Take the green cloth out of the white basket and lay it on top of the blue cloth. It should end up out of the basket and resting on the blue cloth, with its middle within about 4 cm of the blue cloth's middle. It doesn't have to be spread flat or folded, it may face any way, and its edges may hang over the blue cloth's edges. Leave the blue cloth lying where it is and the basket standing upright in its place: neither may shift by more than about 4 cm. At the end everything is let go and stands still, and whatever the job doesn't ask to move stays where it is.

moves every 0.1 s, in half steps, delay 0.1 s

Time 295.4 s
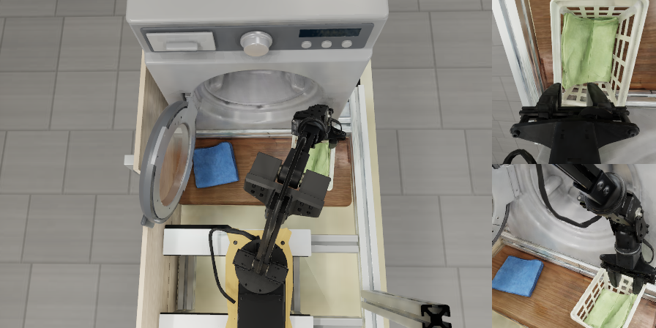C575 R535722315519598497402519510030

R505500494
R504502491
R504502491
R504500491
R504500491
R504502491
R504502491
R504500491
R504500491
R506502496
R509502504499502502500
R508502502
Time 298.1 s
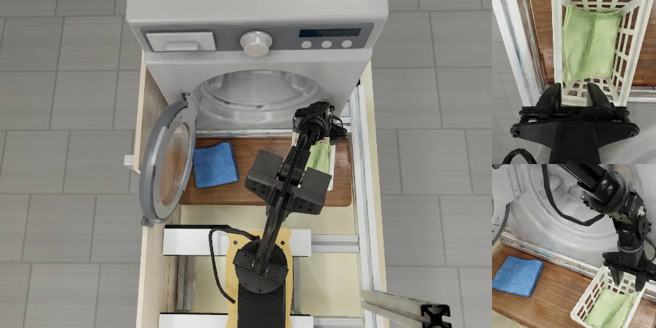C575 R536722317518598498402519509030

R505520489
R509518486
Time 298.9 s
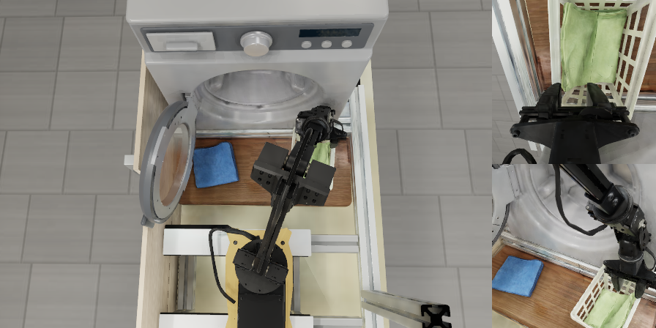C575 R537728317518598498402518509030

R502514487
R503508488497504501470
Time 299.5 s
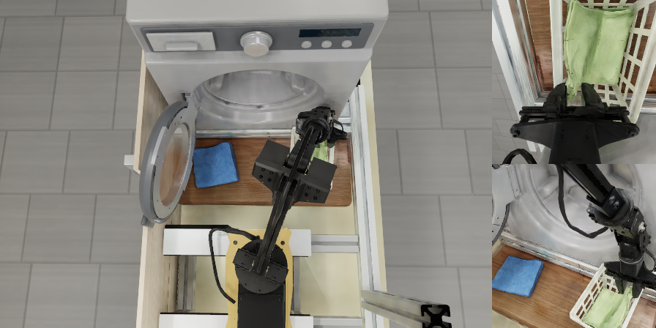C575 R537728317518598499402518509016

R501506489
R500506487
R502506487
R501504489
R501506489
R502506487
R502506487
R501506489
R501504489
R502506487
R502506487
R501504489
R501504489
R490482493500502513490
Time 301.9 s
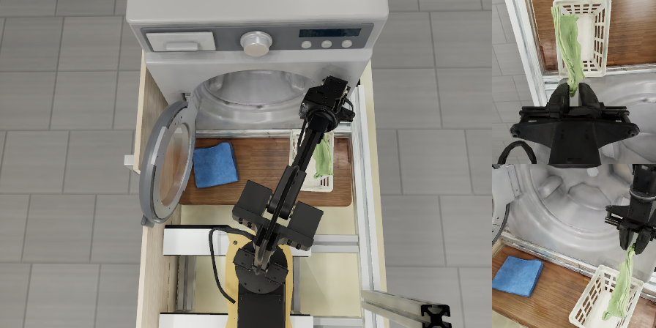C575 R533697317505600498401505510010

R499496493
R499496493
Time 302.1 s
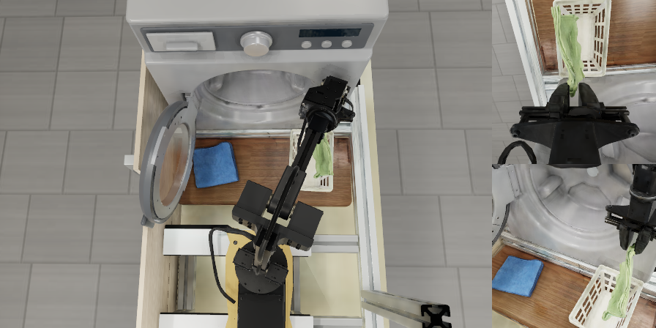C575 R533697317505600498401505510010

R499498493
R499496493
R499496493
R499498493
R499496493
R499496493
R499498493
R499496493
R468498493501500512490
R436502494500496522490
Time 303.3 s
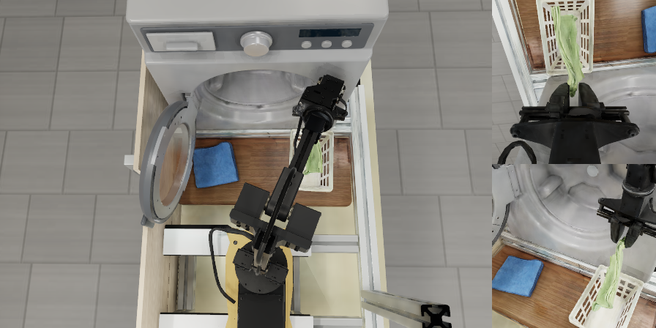C575 R525697318493600501401493510010

R445504494499492515490
R427504494499492521490
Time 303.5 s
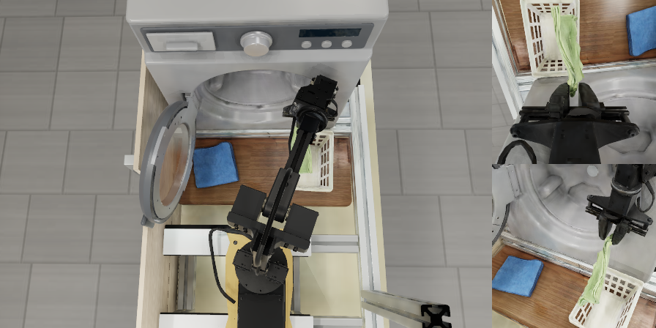C575 R520697318488599501401488508010

R417504493499490524490
R441502494498492517490
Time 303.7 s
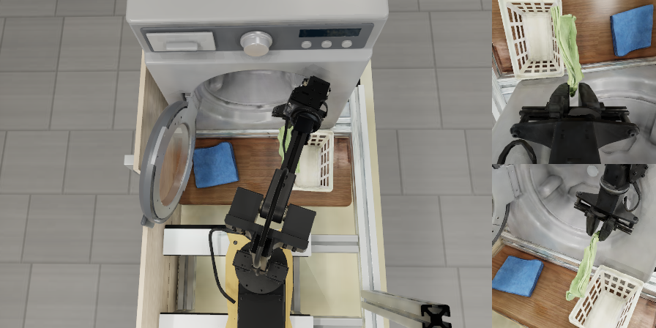C575 R513698319480598501402480505010

R444504493497492516490
R431504491498492523490
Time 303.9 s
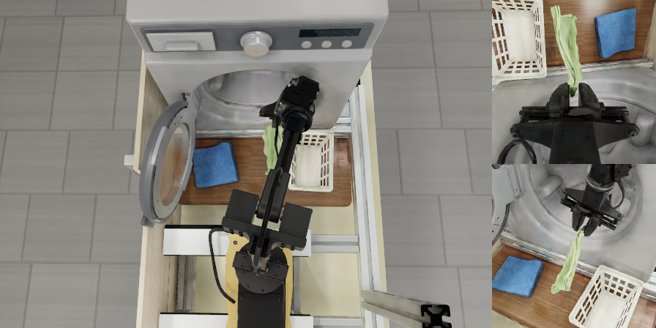C575 R508697320475597501403475503010

R421506489497490525490
R449506487495494515490
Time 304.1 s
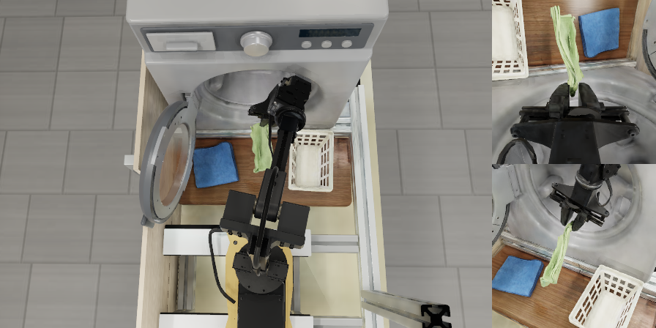C575 R500698320466594501406466500010

R451514487496494513490
R439526488497496521490
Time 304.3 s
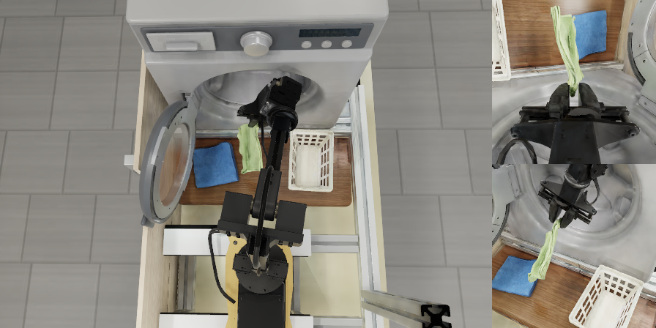C575 R495698319462593500407462498010

R435530487497494521490
R440538487495494515490
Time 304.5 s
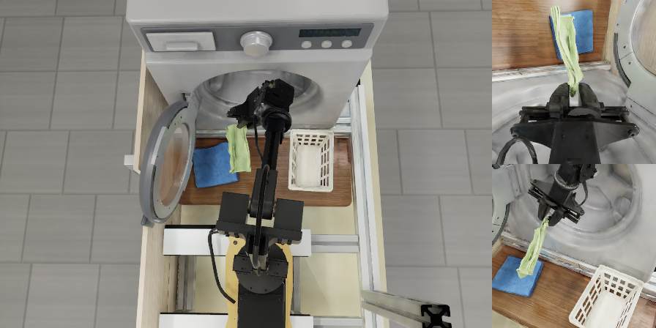C575 R488700319455589500411455495010

R441546489495494515490
R448546488496494513490
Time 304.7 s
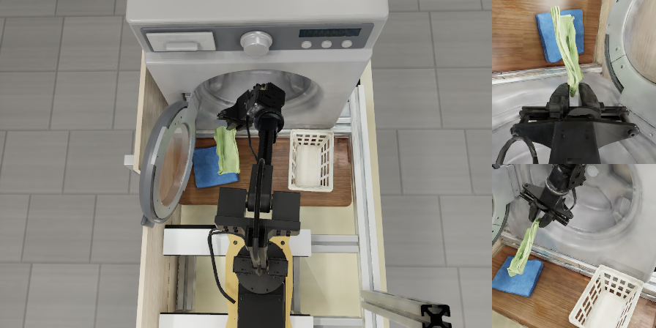C575 R482704320450587499413451493010

R456554486495496511490
R458560486494496513490
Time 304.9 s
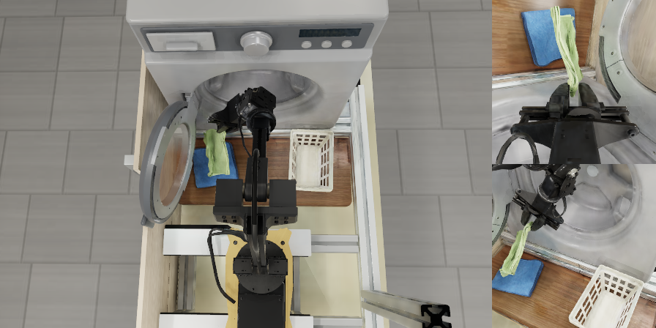C575 R478708320447585499416447491010

R474544485492498507490
R500544487494500499490
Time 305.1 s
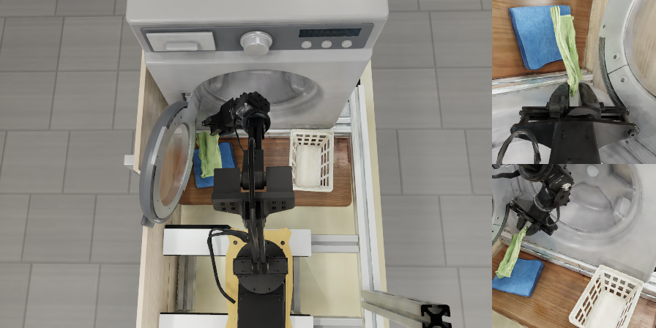C575 R475713319444583496417444490010

R514548489498502495490
R513538486494504495490
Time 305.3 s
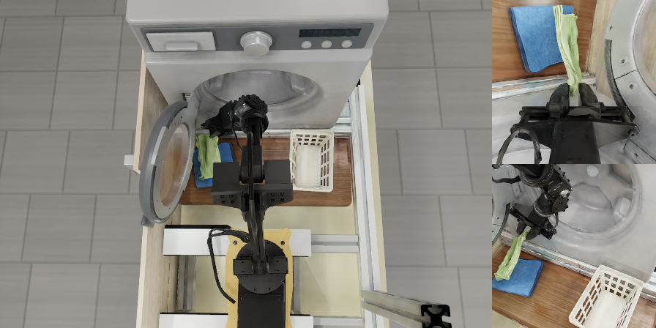C575 R475717320446584498416446489010

R515530487495504493490
R520530490498502490490
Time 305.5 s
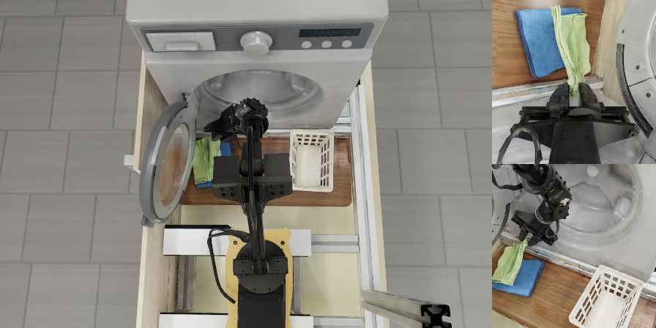C575 R476720320448585498415448490010

R519530487495502491490
R515524487495502493490
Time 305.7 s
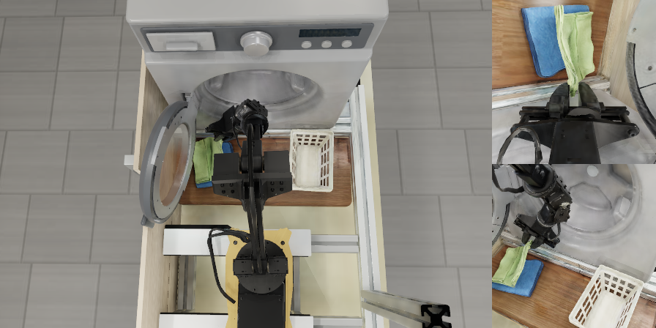C575 R477723320450587498414450490010

R515520487495502496490
R515518487
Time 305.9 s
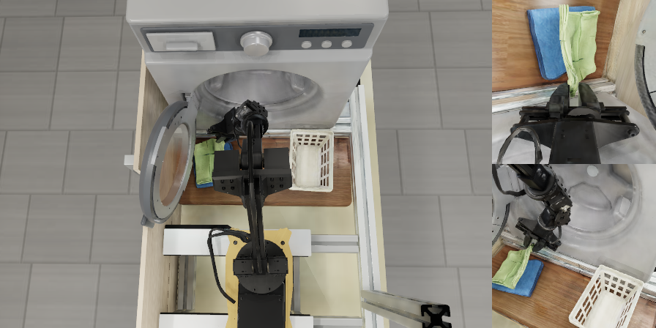C575 R478724320452587498413452490010

R515518487
R517520488
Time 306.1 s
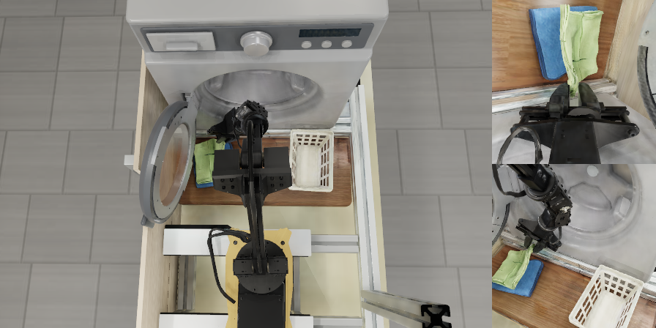C575 R478724320452588498413452489010

R518524486
R518522486494502499490
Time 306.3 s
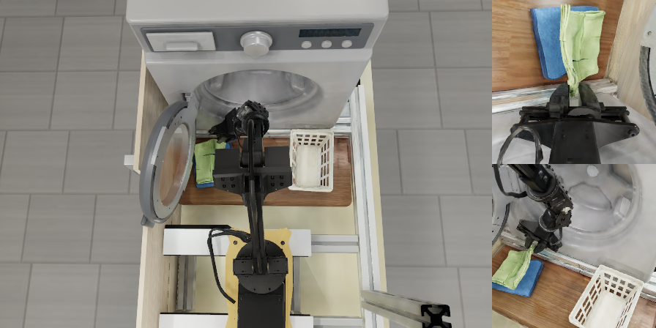C575 R478725320451587498414451488010

R517520488495502497490
R515518487495504497490
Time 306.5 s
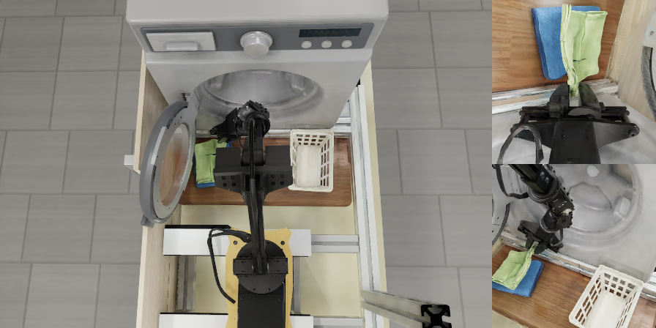C575 R478725320451587498414451489010

R515516487495504497490
R515516487
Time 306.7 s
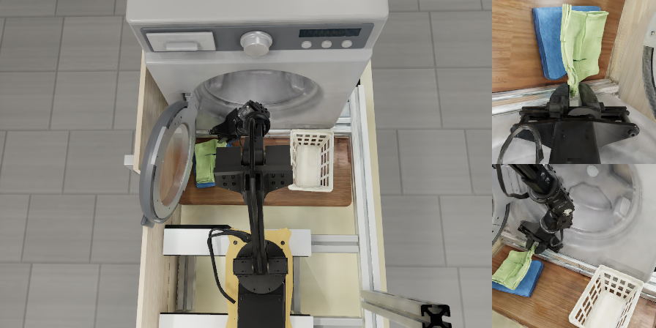C575 R479725320451587498414451489010

R513516486
R513516486
R513516486
R513516486
R513516486
R513516486
R511514487
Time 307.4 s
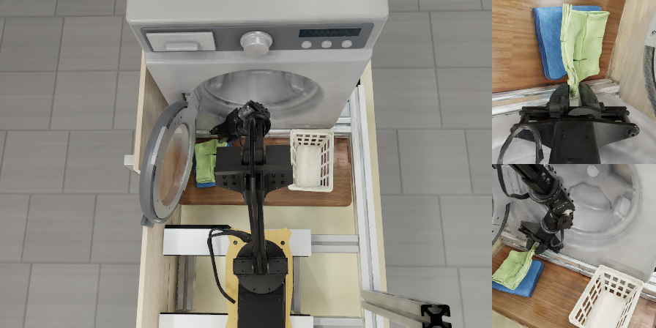C575 R479725320451587498413451489010

R510512489
R507512490
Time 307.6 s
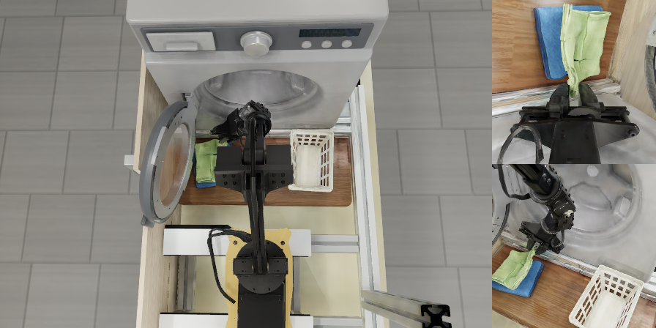C575 R479726320451587498413451490010

R507510490
R508510488
R508510488
R507510490
R505510489
R507510490
R507510490
R505510489
R506510487496500498516
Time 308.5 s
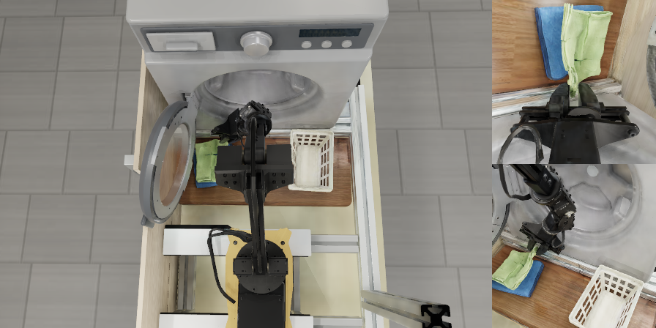C575 R479726320451587498413451490010

R506510487496500498516
R502506487495500502512
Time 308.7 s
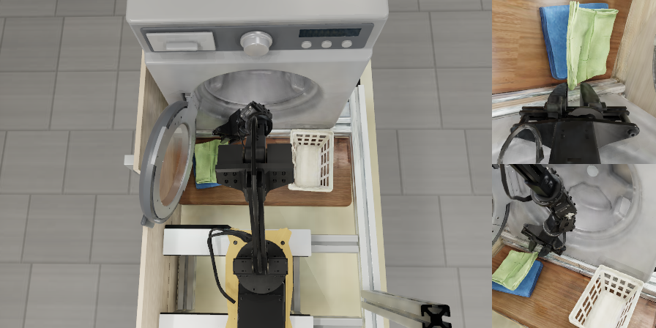C575 R481729318453588496412453492024

R498492499
R499490502
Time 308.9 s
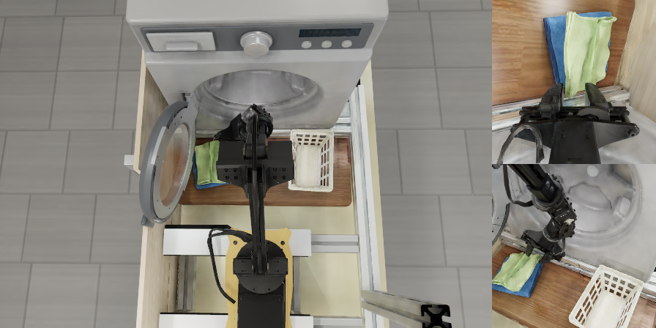C575 R481729318453588496412453491025

R499490502
R497490501
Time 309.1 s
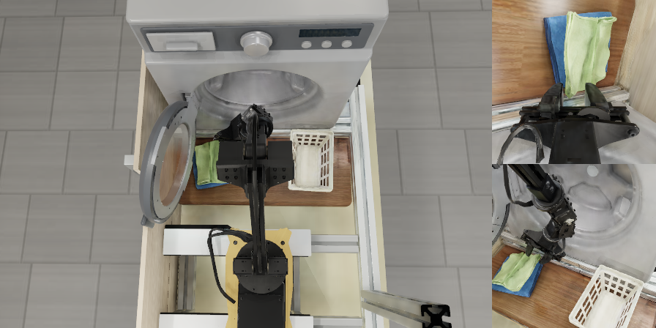C575 R481729318453588496412453491025

R505464494
R513438486
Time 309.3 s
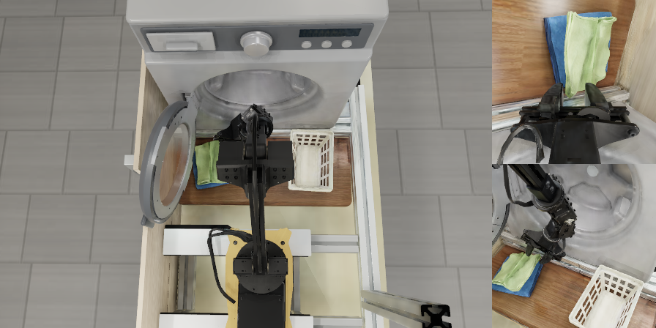C575 R481729317453588495412453490025

R519424484
R519420489
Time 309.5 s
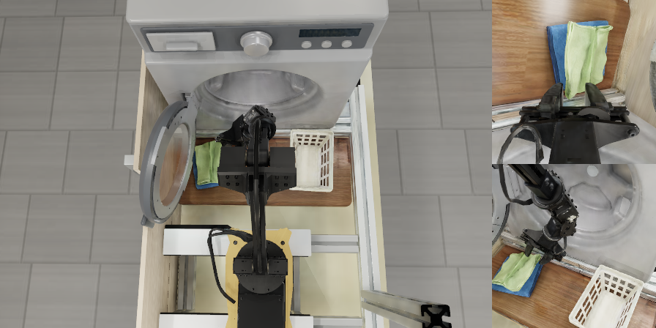C575 R483723315453588494413453489025

R511448492
R504472497
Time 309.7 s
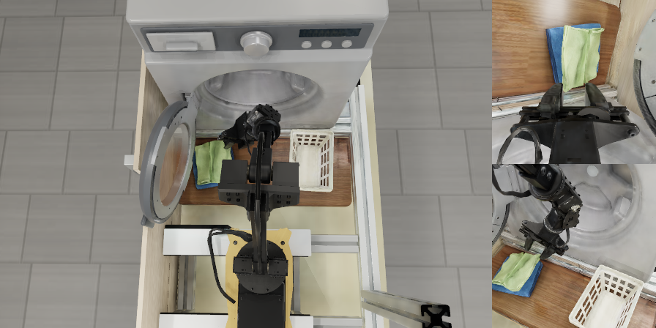C575 R485718315453588496413453489025

R499486497
R499488497
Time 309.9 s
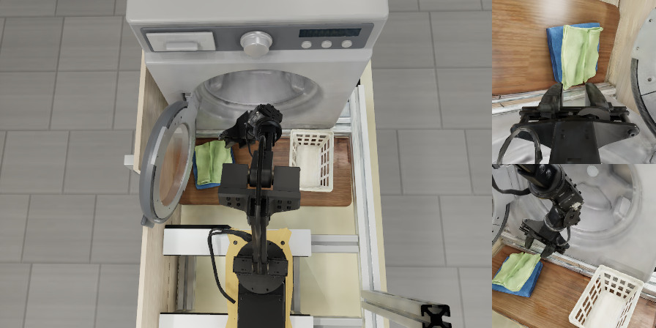C575 R485718315453588495413453490025

R499486497
R499486497
R498486499
R499486497
R499486497
R498486499
R498486499
R498486499
R498486499
R498486499
R498486499
R498486499
R500490500
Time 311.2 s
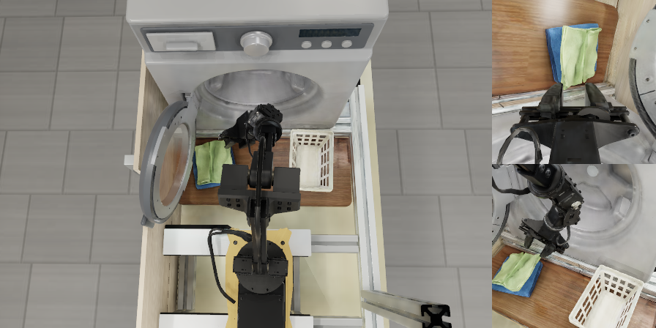C575 R485717315452588496413452490025

R501494498
R498498499
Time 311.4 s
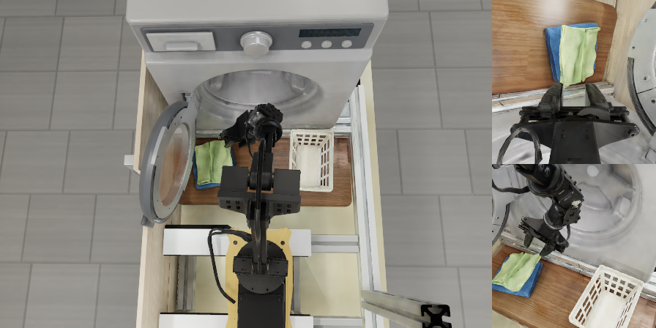C575 R485716315452588496413452490025

hold
hold
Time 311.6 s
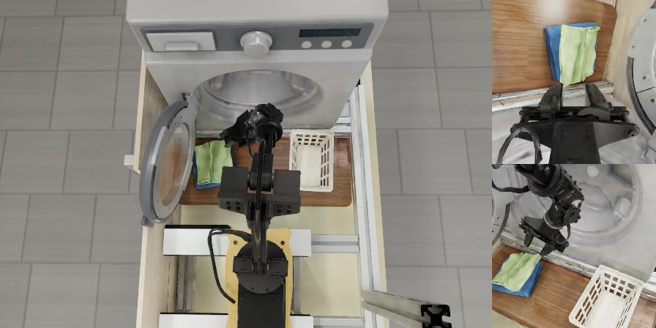C575 R485716315452588496413452490025

hold
hold
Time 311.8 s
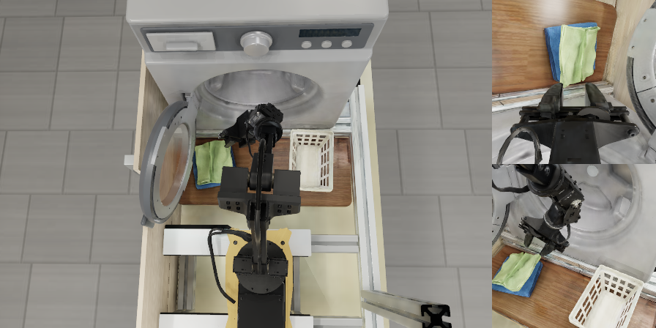C575 R485716315452588496413452490025

done
